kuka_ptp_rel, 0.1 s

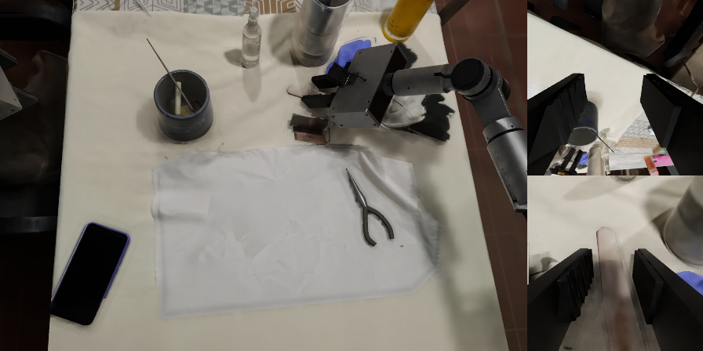R joints 155 -83 -72 -18 43 60 -69, 651 -127 19, 33 58 -75, 87 -50 0, 37. L joints 18 86 -91 -65 -16 118 -142, 584 338 208, 24 -3 -97, 88 43 21, 51. Camera 265 49 770, 28 -8 -96, -7 -100 6

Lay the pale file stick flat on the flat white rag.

R: PTP_REL {A1 0.16, A2 0.04, A3 -0.02, A4 0.19, A5 -0.07, A6 -0.01, A7 0.03}
R: GRIP(35.2)
L: GRIP(50.1)
